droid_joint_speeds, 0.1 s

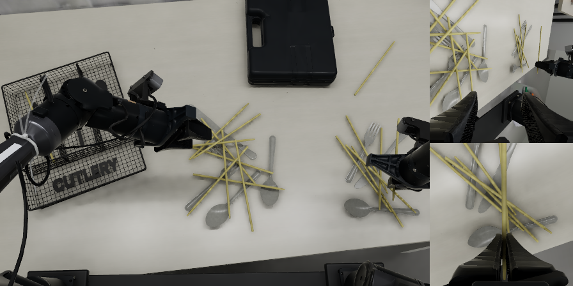R joints -22 83 -41 0 54 -3, 200 -380 103, -1 0 -100, -33 -94 0, 4. L joints -22 95 -59 -62 55 15, 265 17 200, 0 -78 -63, -1 -63 78, 48. Camera -2 0 849, 37 -3 -93, -3 -100 2

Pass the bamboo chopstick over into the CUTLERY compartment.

[0.22, -0.10, 0.02, 0.49, 0.16, -0.16, 1.00, -0.04, 0.09, -0.06, -0.03, -0.03, 0.01, 0.52]
